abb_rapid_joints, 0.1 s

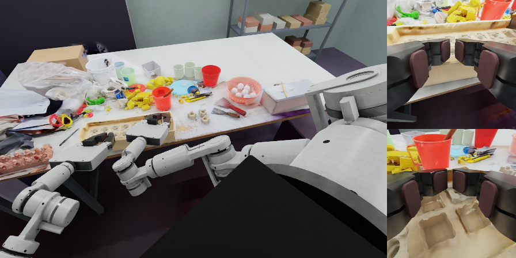R joints 140 -103 4 40 -9 -99 -63, 708 -408 80, 57 -73 -37, -80 -60 -3, 14. L joints -115 -98 146 -74 2 35 -23, 750 -120 103, 63 -62 -47, -70 -72 1, 22. Torso joints 328. Base. Head -42 48. Camera 45 -42 785, 50 -45 -74, -67 -74 -1
T_ROB_R: MoveAbsJ [139.6,-102.6,4.4,39.6,-8.8,-98.9,-62.7], vmax, fine, tool0;
T_ROB_R: g_MoveTo 13.5;
T_ROB_L: MoveAbsJ [-114.5,-98.1,146.2,-74.4,2.3,34.8,-23.2], vmax, fine, tool0;
T_ROB_L: g_MoveTo 22.0;
Set_torso [327.6];
Set_base [0.0,0.0,0.0];
Set_head [-42.2,47.9];

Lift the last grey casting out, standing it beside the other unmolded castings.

T_ROB_R: MoveAbsJ [139.7,-102.5,4.4,40.1,-8.8,-99.3,-62.7], vmax, fine, tool0;
T_ROB_R: g_MoveTo 12.9;
T_ROB_L: g_MoveTo 21.5;
